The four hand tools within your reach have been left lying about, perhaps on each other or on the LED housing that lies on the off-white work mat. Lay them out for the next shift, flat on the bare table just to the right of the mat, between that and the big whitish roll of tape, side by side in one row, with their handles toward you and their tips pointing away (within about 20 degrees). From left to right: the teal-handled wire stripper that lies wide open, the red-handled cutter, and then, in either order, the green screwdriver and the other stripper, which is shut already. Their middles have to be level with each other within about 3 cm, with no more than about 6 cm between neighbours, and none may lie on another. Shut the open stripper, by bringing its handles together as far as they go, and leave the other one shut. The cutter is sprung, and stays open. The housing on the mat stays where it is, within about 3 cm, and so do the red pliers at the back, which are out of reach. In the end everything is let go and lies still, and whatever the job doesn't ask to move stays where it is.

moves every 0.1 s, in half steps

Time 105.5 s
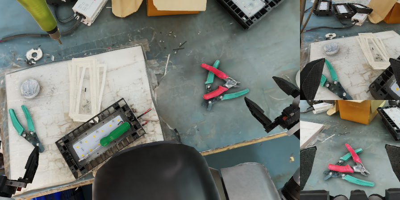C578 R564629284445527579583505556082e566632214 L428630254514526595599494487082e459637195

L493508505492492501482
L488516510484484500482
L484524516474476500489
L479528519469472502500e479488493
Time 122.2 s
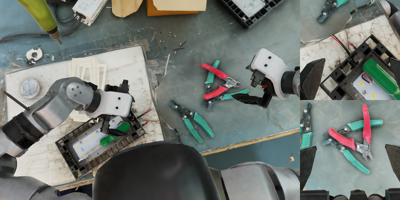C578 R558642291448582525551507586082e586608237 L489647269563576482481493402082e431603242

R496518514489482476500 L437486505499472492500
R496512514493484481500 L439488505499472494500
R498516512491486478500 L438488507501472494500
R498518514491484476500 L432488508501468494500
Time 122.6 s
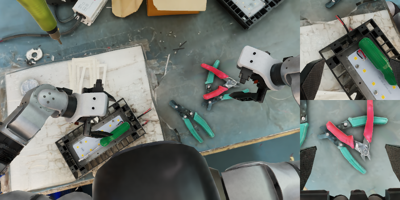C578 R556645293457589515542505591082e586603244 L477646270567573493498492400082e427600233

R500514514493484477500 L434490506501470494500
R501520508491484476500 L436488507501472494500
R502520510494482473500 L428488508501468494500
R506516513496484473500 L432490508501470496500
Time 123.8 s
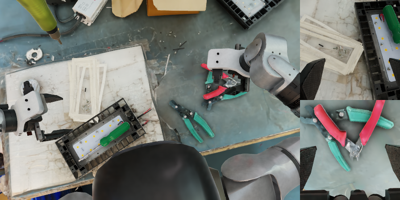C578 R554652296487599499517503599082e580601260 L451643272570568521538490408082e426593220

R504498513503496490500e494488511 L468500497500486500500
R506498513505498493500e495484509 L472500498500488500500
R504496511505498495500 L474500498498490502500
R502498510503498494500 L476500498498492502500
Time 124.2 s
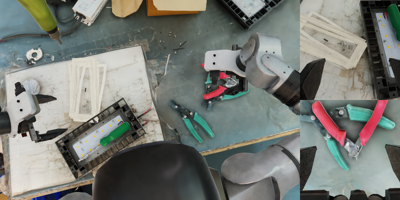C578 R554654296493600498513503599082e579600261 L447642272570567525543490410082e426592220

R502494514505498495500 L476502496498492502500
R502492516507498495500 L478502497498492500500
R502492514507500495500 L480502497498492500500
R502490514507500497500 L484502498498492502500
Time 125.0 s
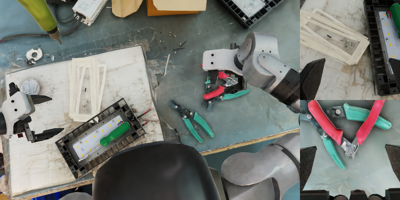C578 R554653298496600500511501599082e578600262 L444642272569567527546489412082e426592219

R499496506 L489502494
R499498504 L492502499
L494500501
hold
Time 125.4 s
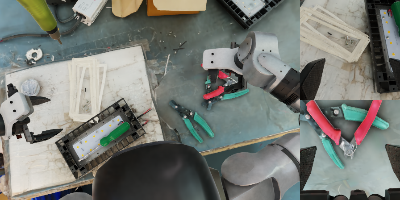C578 R554653298496600501511500599082e579600262 L444643272568568528547489413082e426592219

hold
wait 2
R503512496503496507500
R507526493504490513500
R503540490504488515500
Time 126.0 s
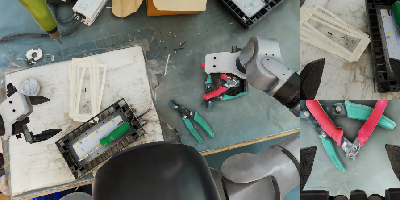C578 R555657297492600501509500600082e580601260 L443642272568568528547489413082e426592219

R498542498506490513500
R496540499505494507500
R496538499
R498530498
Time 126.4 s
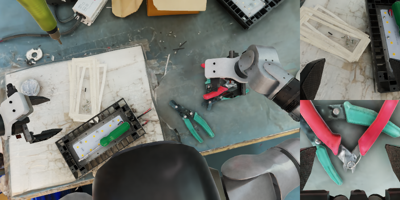C578 R555663298488599504506497600082e580603259 L443642272568568528547489413082e426592219

R503526496
R503516494
R501510494
R503506494
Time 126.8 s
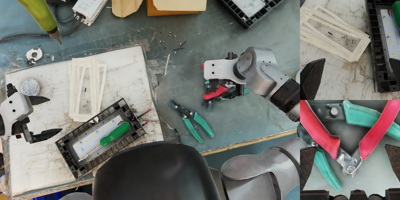C578 R555665298488599504506497600082e580605259 L443642272568568528547489413082e426592219

R503504494
R503506494496500499460
R503504494496500499460
R501504496498500500460
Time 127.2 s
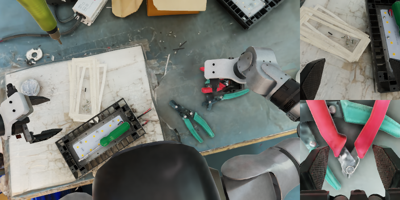C578 R555665298488599505506496600048e580605259 L443642272568568528547489413082e426592219

R499504492498500502460
R499504492496500501460
R499504492496500501460
R499504494496500501460
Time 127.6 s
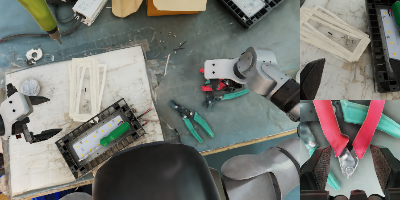C578 R555665298488599505506496600045e580605259 L443642272568568528547489413082e426592219

R499496494
R499488494
R499470494
R500452502
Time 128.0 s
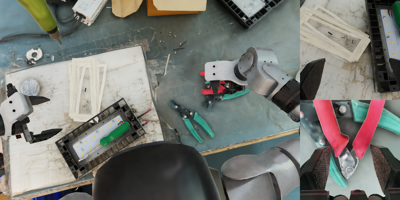C578 R555664295488599500506501600045e581603258 L443642272568568528547489413082e426592219

R500434512506500499490
R496424516508500501490
R496446514508500501490
R496470514508500501490
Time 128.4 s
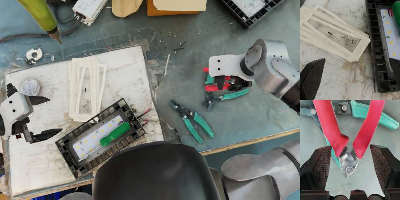C578 R555655295488599500505501600045e581598258 L443642272568568528547489413082e426592219

R496484514508500501490
R500486514508502499490
R500486516508500499490
R502488516508502499490
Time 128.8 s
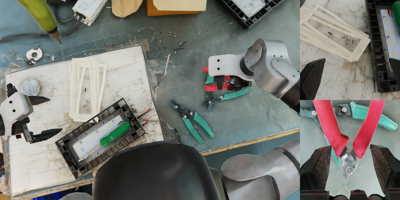C578 R555654296488599501506500600045e581598258 L443642272568568528547489413082e426592219

R500490512
R501494508
R501496504
hold
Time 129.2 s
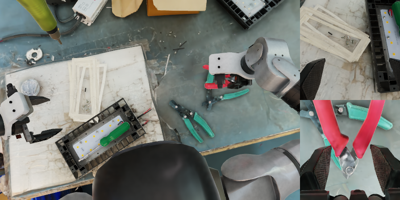C578 R555653297488599503506498600045e581598258 L443642272568568528547489413082e426592219

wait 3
R513498520499488496490
R526498540497478492490
R542502555496470487490
R549508552494468485490
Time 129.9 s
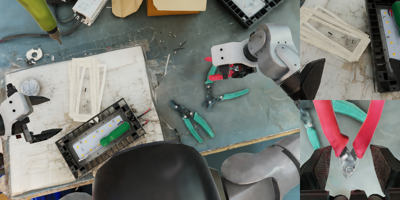C578 R557652304490599503495497600045e579599261 L443642272568568528547489413082e426592219

R548518547494468483490
R544528543494472483490
R533524525496482489490
R525530512497490492490
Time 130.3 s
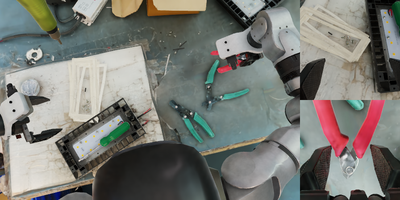C578 R564655312498600501479499598045e574603267 L443642272568568528547489413082e426592219

R514534504497492495490e490504511
R507538505499492496490e488504512
R504528501
R499526496
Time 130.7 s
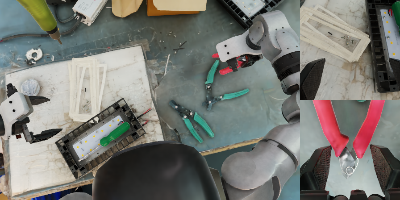C578 R566660313501600501475500597045e573603269 L443642272568568528547489413082e426592219

R496522497
R496522497
R499520496
R499518496
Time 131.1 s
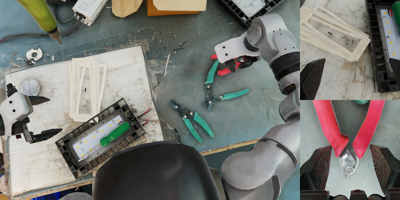C578 R566662313500600501475499597045e572605269 L443642272568568528547489413082e426592219

R499518496
R498518498
R501516496
R501512496
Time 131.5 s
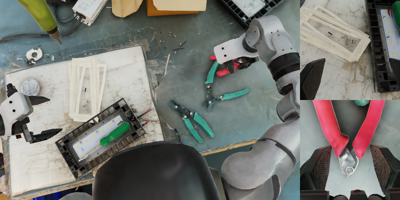C578 R566664314499600501475499597045e572606269 L443642272568568528547489413082e426592219

R501508496
R501508496
R499506496
R499506496
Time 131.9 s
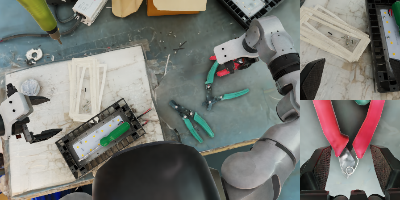C578 R566664314499600501475499597045e572606269 L443642272568568528547489413082e426592219

R499506496
R499506496
R499506496
R498504498
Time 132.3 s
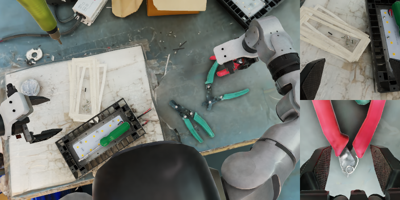C578 R566665314500600501475499597045e572606269 L443642272568568528547489413082e426592219

hold
hold
hold
hold
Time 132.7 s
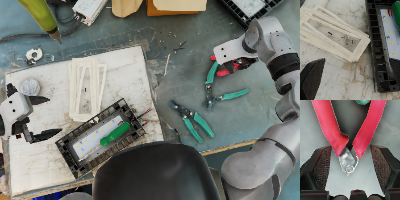C578 R566665314500600501475499597045e572606269 L443642272568568528547489413082e426592219

R500500498498500500534
R500500498498500500534
R500498500500500502527
R503494505502502500507
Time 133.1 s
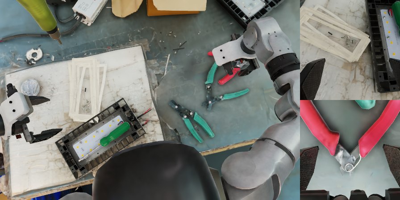C578 R565666313500600499474501597077e571606270 L443642272568568528547489413082e426592219

R503494505
R503494505
R501496504
R500464502502498500500
R498434498502494500500
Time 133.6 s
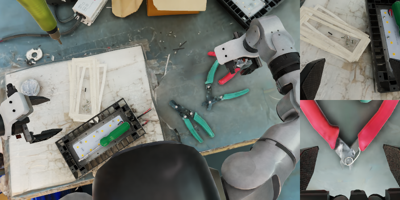C578 R567662313501600500474501597077e572605269 L443642272568568528547489413082e426592219

R484432484500478502500
R468448471499464504500
R463472464497454504495
R461486460497452504495
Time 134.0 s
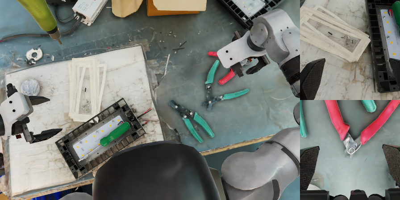C578 R564653309501600500456500590074e576599266 L443642272568568528547489413082e426592219

R463498460497452504500
R465500461500452502500
R465502462499452504500
R469500463500452502500
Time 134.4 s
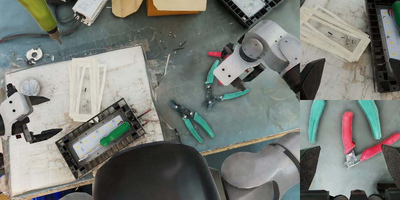C578 R558653302500600499433501575073e578597263 L443642272568568528547489413082e426592219

R471502463500452500500
R471502461500452500500
R471504461500452500500
R472504459500452502500
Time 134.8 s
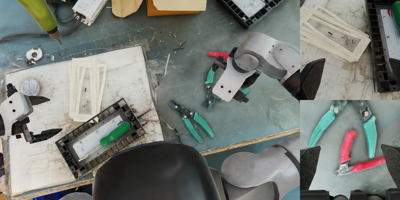C578 R554653296500600500415500553073e579595261 L443642272568568528547489413082e426592219

R472504459500452502500
R474504460498452500500
R472504459498452500500
R474504460498452500500
